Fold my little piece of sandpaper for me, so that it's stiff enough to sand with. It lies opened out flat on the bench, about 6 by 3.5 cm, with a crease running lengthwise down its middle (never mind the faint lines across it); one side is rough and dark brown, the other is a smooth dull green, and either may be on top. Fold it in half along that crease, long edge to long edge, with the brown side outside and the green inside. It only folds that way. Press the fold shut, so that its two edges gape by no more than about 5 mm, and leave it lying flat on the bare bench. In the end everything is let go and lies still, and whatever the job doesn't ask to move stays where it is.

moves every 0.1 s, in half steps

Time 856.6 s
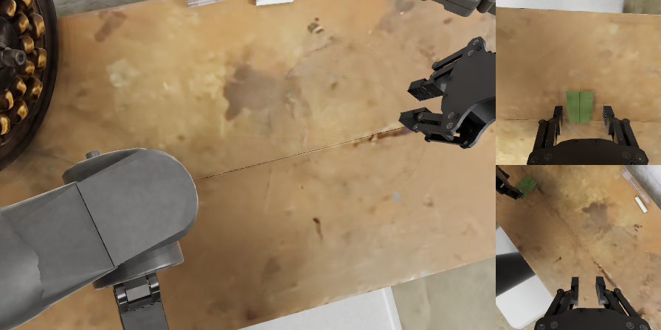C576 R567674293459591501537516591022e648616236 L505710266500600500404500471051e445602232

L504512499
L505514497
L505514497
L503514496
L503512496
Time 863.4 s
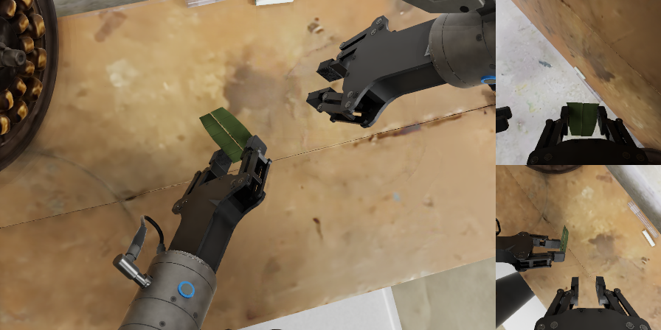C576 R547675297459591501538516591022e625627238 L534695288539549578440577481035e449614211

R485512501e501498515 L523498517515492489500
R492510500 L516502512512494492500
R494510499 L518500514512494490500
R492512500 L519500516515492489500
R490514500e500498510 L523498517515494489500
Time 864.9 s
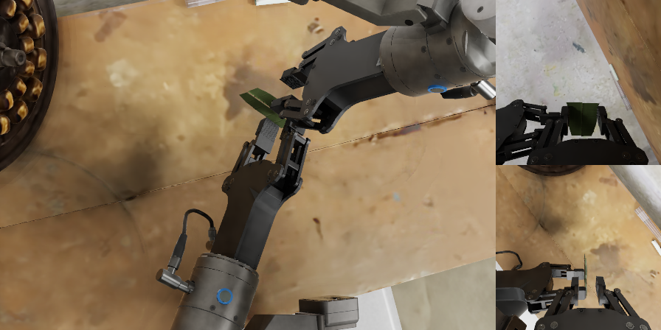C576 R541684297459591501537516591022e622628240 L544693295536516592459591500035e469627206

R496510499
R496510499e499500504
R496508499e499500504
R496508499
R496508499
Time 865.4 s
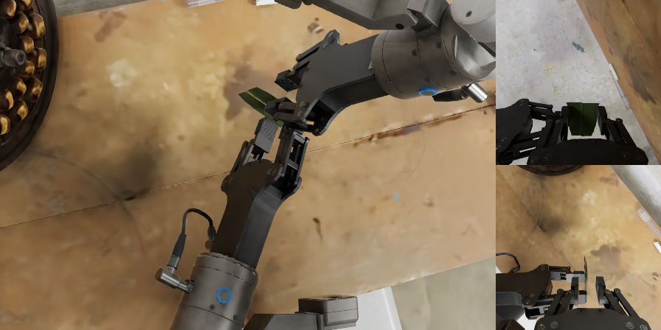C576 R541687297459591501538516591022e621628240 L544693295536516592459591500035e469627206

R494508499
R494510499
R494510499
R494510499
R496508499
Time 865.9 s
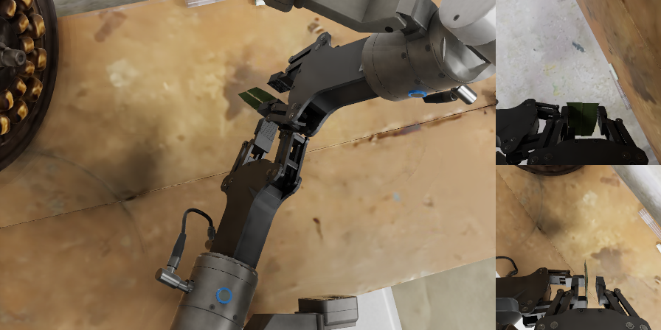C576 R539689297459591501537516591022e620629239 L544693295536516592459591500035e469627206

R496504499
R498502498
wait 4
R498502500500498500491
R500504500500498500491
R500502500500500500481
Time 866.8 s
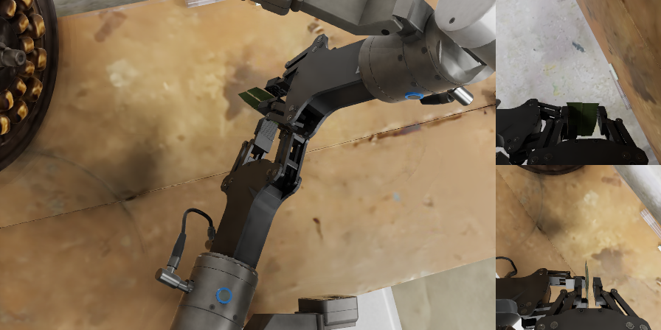C576 R539690297459591501537516592011e620629239 L544693295536516592459591500035e469627206

R500502498500500500485
R500500498500500500494
hold
hold
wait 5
L500502500500500500514
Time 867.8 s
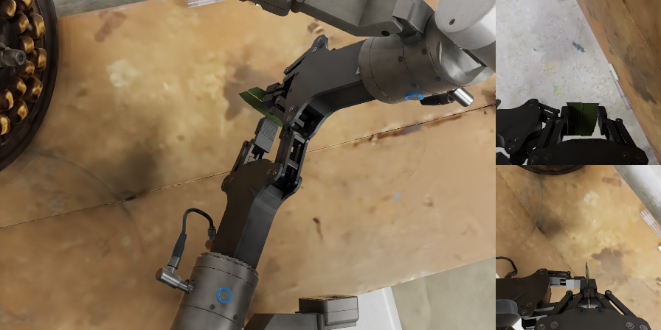C576 R539690297459591501537516592002e620629239 L544693295536516592459591500036e469627206

L500502500500500500511
L500500500500500500508
L504498499
L504498499
hold
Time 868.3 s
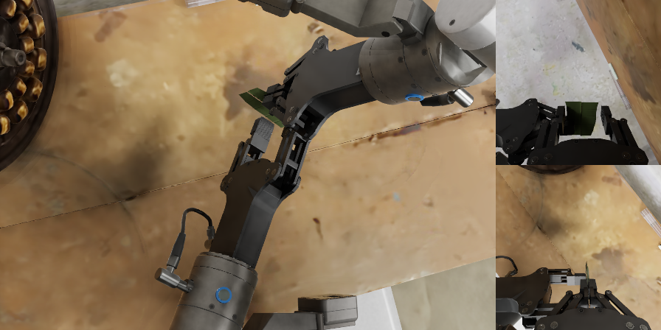C576 R539690297459591501537516592002e620629239 L544693295536516592459591500045e469627206

L496498489
L490496478
L492498480
R500504500498494498499 L490498480
R500506498497486493499 L486494479
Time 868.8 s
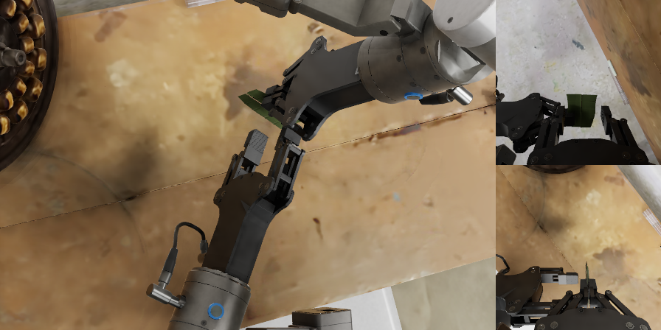C576 R539690297460592498534517592002e620628240 L541693291536516592459591500045e467626204

R502508500498484491499 L483496474
R502508500499484494499 L485494474
R502506500499488496499 L488496479
R502510498499488494499 L486496481
R503512496499486494499 L482494480
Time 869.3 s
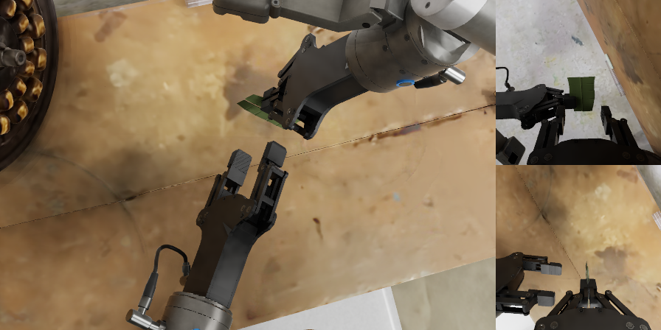C576 R539691296465593492523516596002e620627248 L537691286536516592459591500045e462624201

R503514495499484494499 L478494479
R505514497498484491499 L478494479
R502512498499488494499 L485496485
R502510500499488494499 L483498484
R505514495497486493499e506484538 L479496485
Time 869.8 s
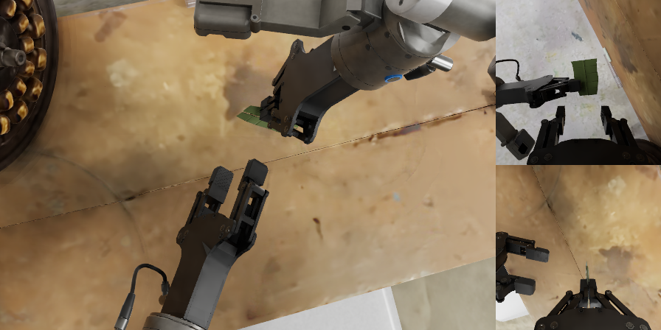C576 R540694295471595487514517598002e620625254 L533690282536516592459591500045e459622198

R504514499499484494499e507480542 L473496484
R508516502500484492499 L473494484
R502510498499488494499 L480496488
R500510498499488496499 L480496490
R501512496499486496499 L478494489
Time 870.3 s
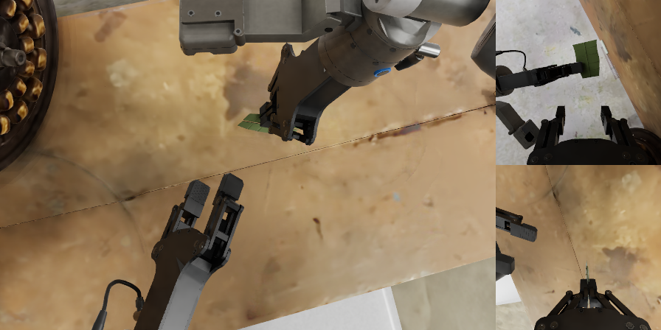C576 R540697294478596482501518598002e619621262 L527689279536516592459591500045e454619195

R503514496499484494499e494480538 L472496486
R501514496500484492499e493476543 L472494486
R505512503502488492499 L480496490
R504512501499488494499 L479496492
R503512496497486493499 L475494491
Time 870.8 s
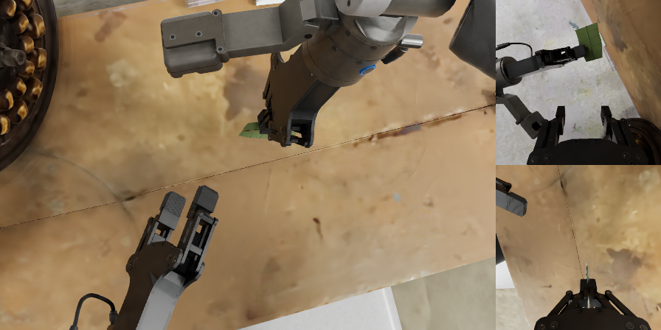C576 R541700293485597479491520598002e617618269 L521687276536516592459591500045e450616193

R502514498497484493499 L470496488
R502514498499484494499e485478534 L472496488
R502510500499488496499e489476532 L479496492
R505510503501488494499 L477496493
R504514501500486492499 L475494491
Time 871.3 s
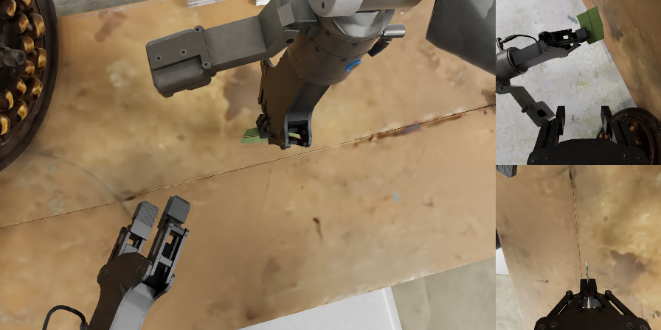C576 R541702292493597476480522595002e613614275 L515686273536516592459591500045e447613191

R501514496497484493499 L471496490
R502512500499486494499e478480526 L475494491
R504510501499488494499e482478527 L477496493
R503510505501488494499 L479496494
R502510502501490496499 L481496494
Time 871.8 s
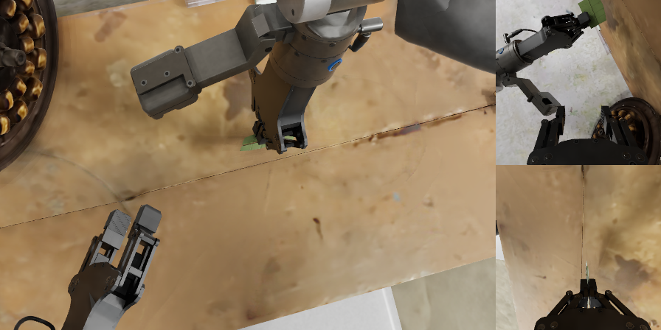C576 R541705291500597474471525592002e608610280 L510685271536516592459591500045e444609189

R502508500499490496499 L483496494
R502508500499492496499e482482519 L484498497
R502508502500492498499e483480521 L486498497
R505506507501492496499 L486498497
R502506502501494496499 L489498496
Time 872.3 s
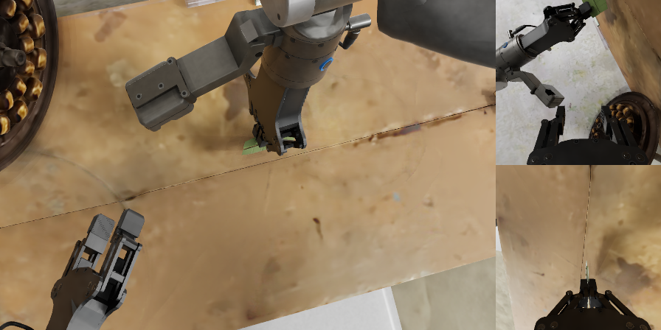C576 R542707291505596473465527590002e604608283 L506684270536516592459591500045e442608189

R500504502500494498499 L489498496
R502506500498494498499 L490498498
R502504502e485484513 L490498498
R500504502501492496499e480480516 L490498498
R503506507501488494499 L488498498
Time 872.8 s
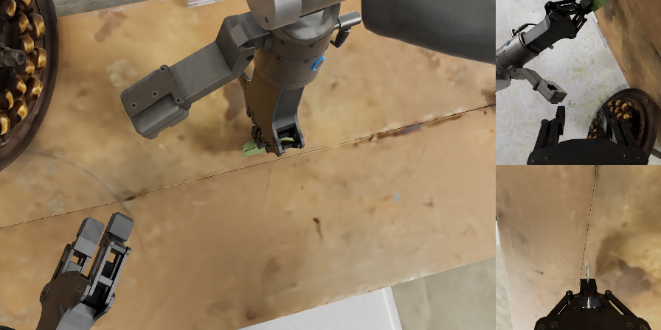C576 R542708291508596473461528588002e601605284 L504684270536516592459591500045e441606188

R500506502499490496499 L488498498
R502506502499490496499 L490498498
R501504504501490496499 L490498498
R502504502501490496499e476484509 L490498498
R502504502499490496499e475482511 L490498498e499496487
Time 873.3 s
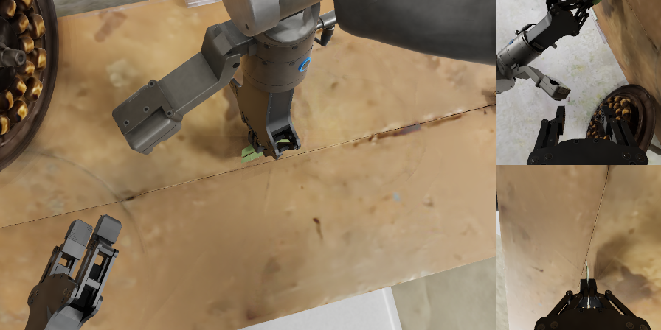C576 R542709290514595472455531584002e596604285 L502684269536516592459591500045e440605188

R502502509501494496499 L494498499
R501502504 L496500499
hold
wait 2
R499502504
R496504507
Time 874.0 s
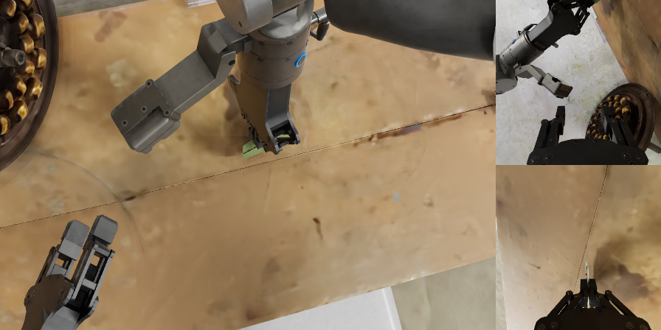C576 R542709291515595473454531583002e593603286 L501683269536516592459591500045e440605186

R496504507
R497504505
R497504504
R497504504e491490506
R497504504502500502499e492488507
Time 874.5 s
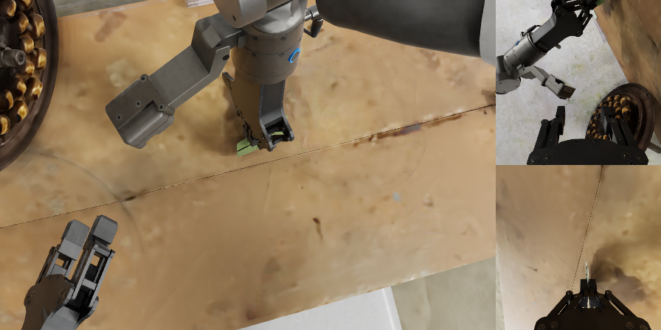C576 R541710292515595472454532583002e591602286 L501683269536516592459591500045e440605186

R499504514
R498504510
R496504509507498504499
R496504507513500507499
R497504505513500507499
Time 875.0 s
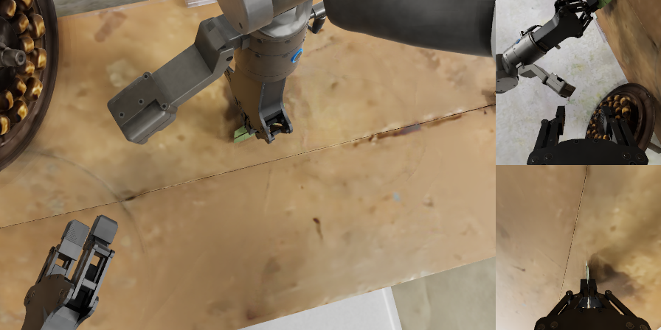C576 R540711295512597480453523585002e593601287 L501683269536516592459591500045e440605186

R496504501507500506499
R496506501516498510499
R495506503527500516499
R495506497531498519499
R495504497530498521499
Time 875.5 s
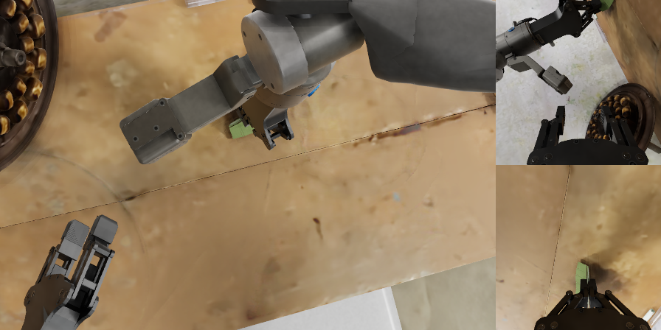C576 R539713298500600502451499587002e604604285 L501683269536516592459591500045e440605186

R495504493530498521499
R498504491531500519499
R499504487531500519499
R501504488531500519499
R502504488529500518499
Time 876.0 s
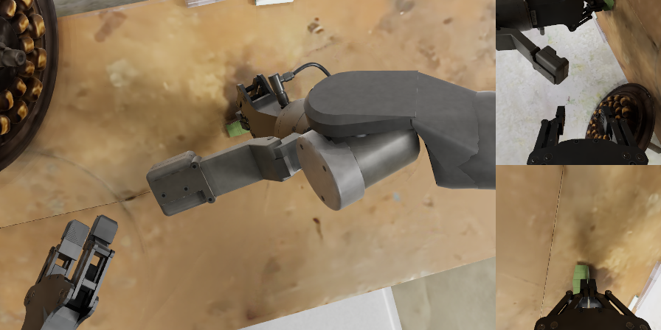C576 R538714298483593531454464581002e617610278 L501683269536516592459591500045e440605186

R501504488527500518499
R502506490520500512499
R502506490512500509499
R501504496505500505499
R501504496
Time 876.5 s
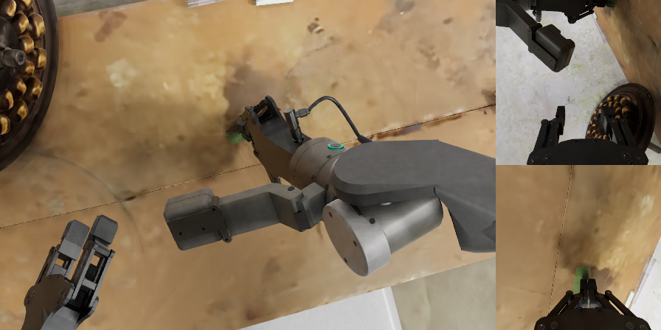C576 R538715297475587543457450575002e622615271 L501683269536516592459591500045e440605186

R500502502e502508488
R502504502e502508488
R502506498
R502504500
R502504500
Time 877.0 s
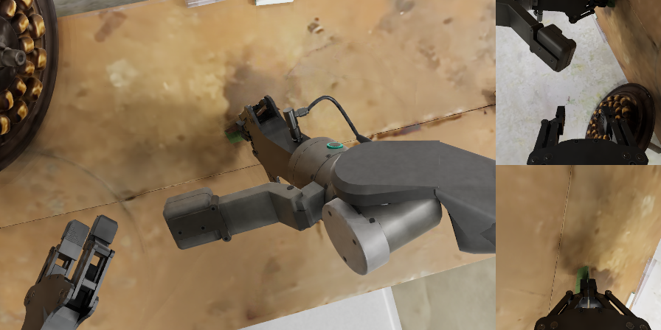C576 R538715297475587543457450575002e623616270 L501683269536516592459591500045e440605186

R502504500
R500500500
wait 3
R500498500500500500514
R500494502500500500508
R502486498500500500505
R503476495
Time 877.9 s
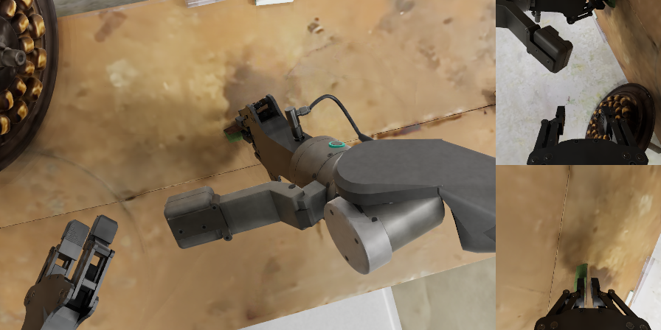C576 R539714297475587543457450576009e623615271 L501683269536516592459591500045e440605186

R504476491489500494500
R504478489476500487500
R499482506473500484491
R496492511473498484491
R497498514486498491500
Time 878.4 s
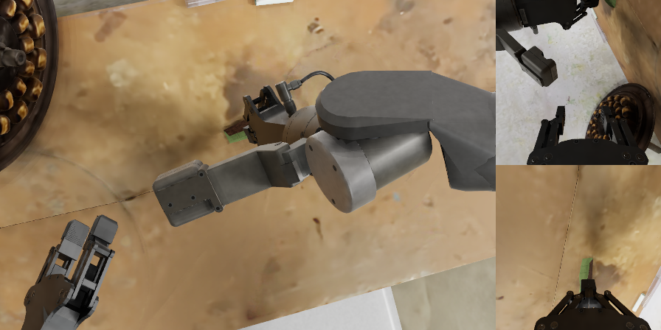C576 R540711295486596523453473584000e619609279 L501683269536516592459591500045e440605186

R501500515491500494500
R503504505488500491500e484496507
R501502515488500491500e478494510
R499502514485500493500
R499500512491500494500
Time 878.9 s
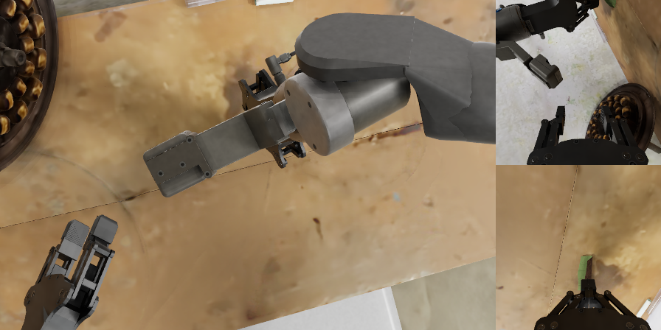C576 R540711297493599512451486586000e614607282 L501683269536516592459591500045e440605186

R502502511486500491500
R503504505475500484500
R501500516486502491500
R499500514
hold
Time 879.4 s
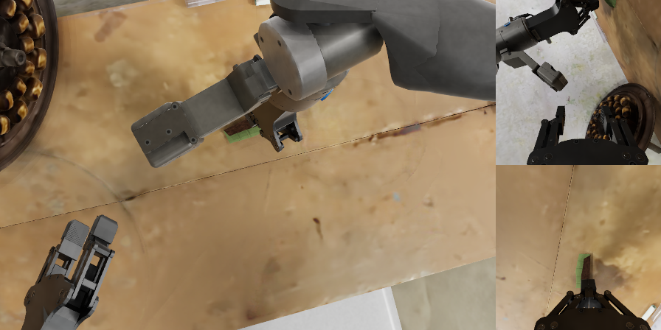C576 R540712298500600500451500587000e607605285 L501683269536516592459591500045e440605186

hold
hold
R502502498
R503506496
R504506493
R502506492
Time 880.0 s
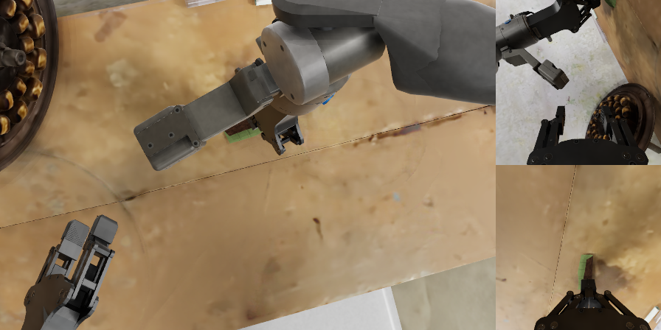C576 R541713297500600500451500587000e608606284 L501683269536516592459591500045e440605186

R504506493
R504506493
R504508493
R501506496
R501506496
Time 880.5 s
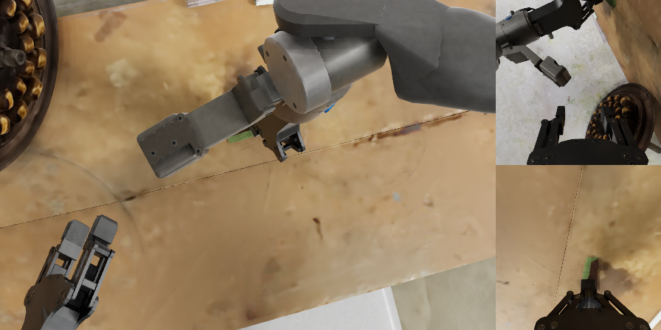C576 R542714296500600500451500587000e608606283 L501683269536516592459591500045e440605186

R500508498
R500508498
R500508498
R500508500
R500506500
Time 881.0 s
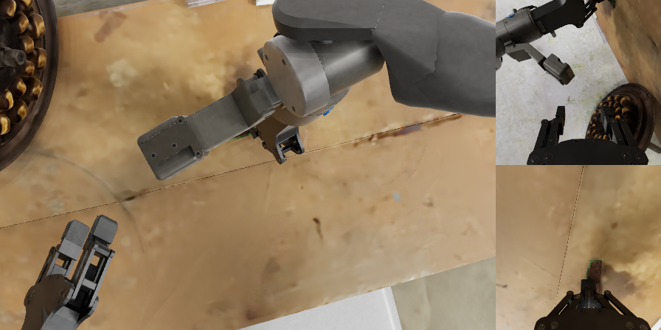C576 R542716296500600500451500587000e608607283 L501683269536516592459591500045e440605186

R500504500
R498504500
R498506498
R498506498
R500504500
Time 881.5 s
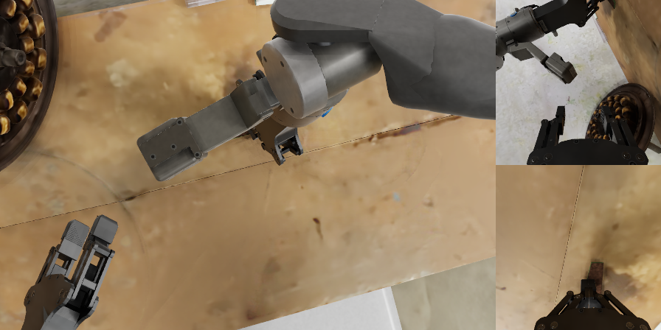C576 R542717296500600500451500587000e607608282 L501683269536516592459591500045e440605186

R500504500
R500504500
R498504500
R498506500
R500500500
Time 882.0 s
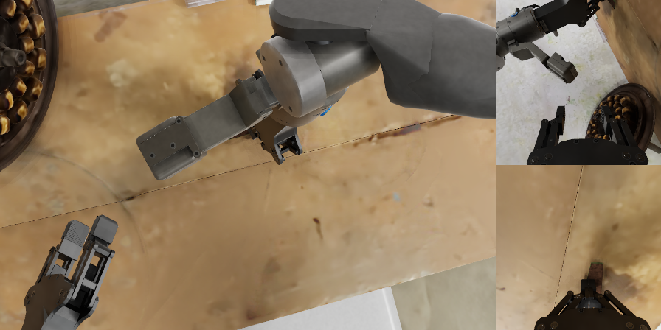C576 R542717296500600500452500588000e607608282 L501683269536516592459591500045e440605186

hold
R500498500
hold
R500484500
R500470500
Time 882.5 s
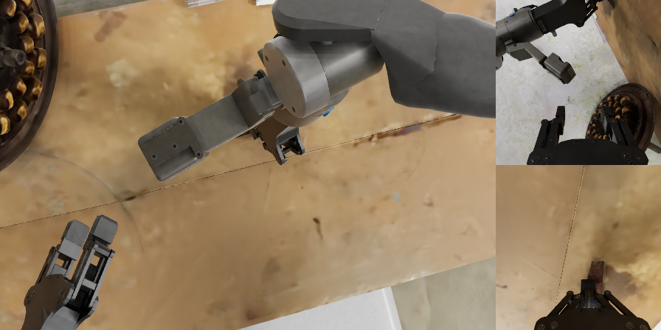C576 R542716295500600500451500587000e609606283 L501683269536516592459591500045e440605186

R498444502500500500514
R498426500500500500510
R505412505500500500522
R515406505500500502515
R524422511502498502520
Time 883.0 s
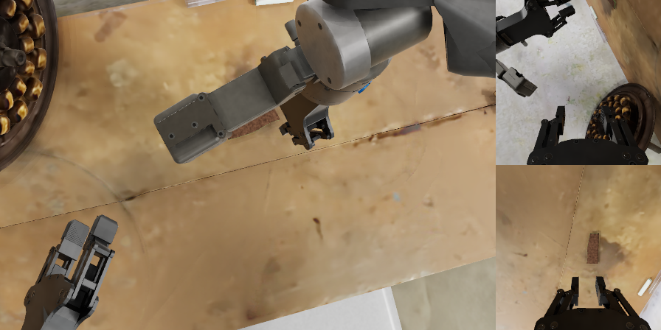C576 R545697296500600499452501588025e616599288 L501683269536516592459591500045e440605186

R530438510502498500512
R519468506500500500507e527488499
R506490501e511504494
R497500495
hold
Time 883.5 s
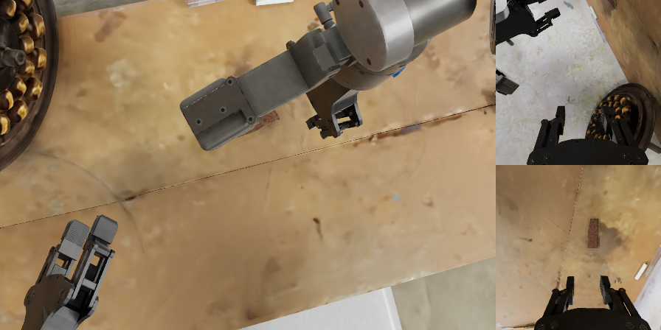C576 R548691297500600499452501588034e621596289 L501683269536516592459591500045e440605186

hold
hold
hold
hold
hold
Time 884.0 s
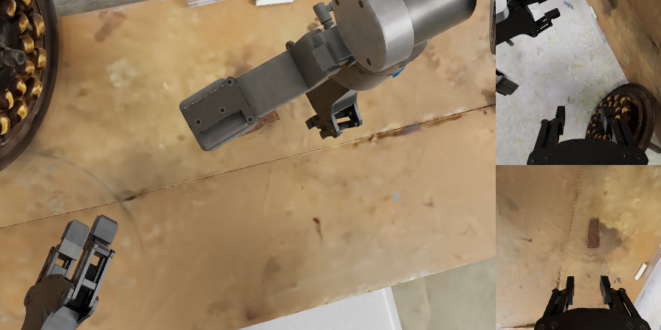C576 R548691297500600499452501588034e621596289 L501683269536516592459591500045e440605186

hold
hold
hold
hold
hold
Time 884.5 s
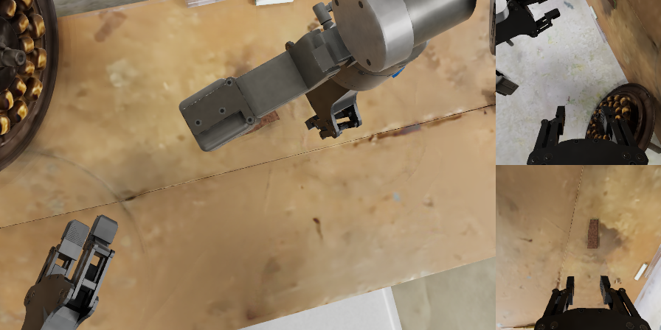C576 R548691297500600499452500588034e621596289 L501683269536516592459591500045e440605186

done
